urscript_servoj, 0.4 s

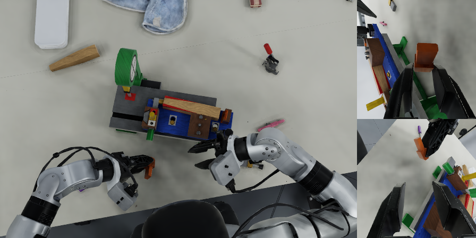R joints -15 -67 12 -32 16 -8 54, 196 -58 108, 10 84 -53, 80 25 55, 33. L joints -43 70 -39 -10 19 -48 -34, 214 55 68, 6 -78 -62, -20 60 -77, 21. Camera 81 8 926, 25 -5 -97, -21 -98 0
servoj([-0.2660, -1.1735, 0.2019, -0.5543, 0.2817, -0.1406, 0.9492]) # right
rq_move(151) # right
servoj([-0.7422, 1.2304, -0.6856, -0.1757, 0.3280, -0.8406, -0.5881]) # left
rq_move(188) # left

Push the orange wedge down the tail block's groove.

servoj([-0.2680, -1.1643, 0.2143, -0.5632, 0.2803, -0.1385, 0.9448]) # right
rq_move(152) # right
servoj([-0.5326, 1.1326, -0.7060, -0.2232, 0.0624, -0.5954, -0.4281]) # left
rq_move(255) # left
